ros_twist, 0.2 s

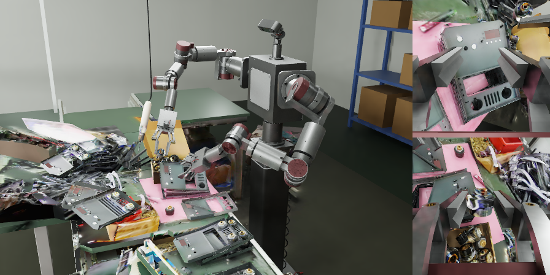R 534 35 173, 34 53 -78, 93 -32 19, 37. L 480 181 139, 30 -77 -56, -42 -63 65, 48. Camera 938 1738 880, -32 -88 -34, -94 34 0

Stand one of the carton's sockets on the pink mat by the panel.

right_twist: {linear: {x: -0.016, y: 0.036, z: 0.013}, angular: {x: -0.10, y: -0.16, z: 0.31}}
right_gripper: {position: 0.000}
left_twist: {linear: {x: 0.011, y: -0.043, z: 0.035}, angular: {x: -0.22, y: 0.20, z: 0.16}}
left_gripper: {position: 0.050}
